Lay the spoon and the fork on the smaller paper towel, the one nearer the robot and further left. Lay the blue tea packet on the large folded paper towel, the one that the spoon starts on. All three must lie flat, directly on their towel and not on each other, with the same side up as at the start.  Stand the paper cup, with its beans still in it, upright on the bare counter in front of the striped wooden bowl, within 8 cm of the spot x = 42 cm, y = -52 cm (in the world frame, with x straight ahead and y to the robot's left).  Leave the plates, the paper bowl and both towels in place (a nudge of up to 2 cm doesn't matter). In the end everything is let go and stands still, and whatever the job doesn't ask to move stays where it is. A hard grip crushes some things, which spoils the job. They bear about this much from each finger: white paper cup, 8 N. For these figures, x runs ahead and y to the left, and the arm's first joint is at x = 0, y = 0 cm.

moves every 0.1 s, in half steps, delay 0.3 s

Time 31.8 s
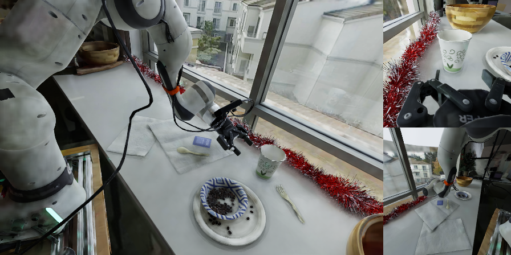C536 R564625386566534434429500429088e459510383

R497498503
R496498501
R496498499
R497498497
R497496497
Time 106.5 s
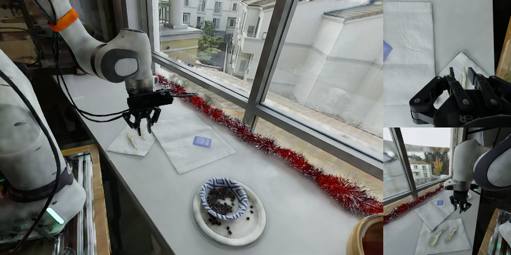C536 R461615393503600495414500450036e408467332

hold
hold
hold
hold
hold
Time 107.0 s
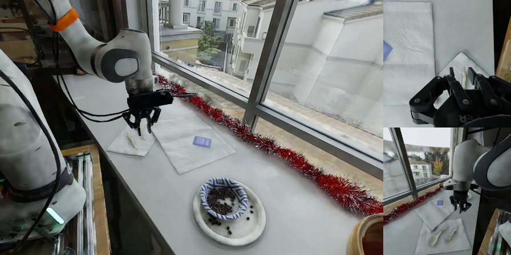C536 R461615393503600495414500450036e408467332

hold
hold
hold
hold
hold
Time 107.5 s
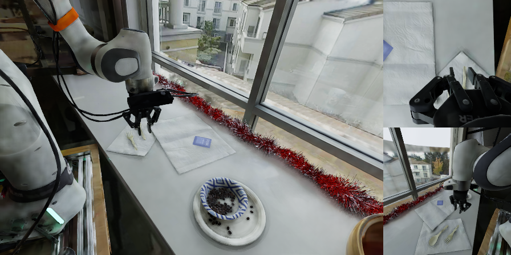C536 R462615394503600495414500450036e408467332

done
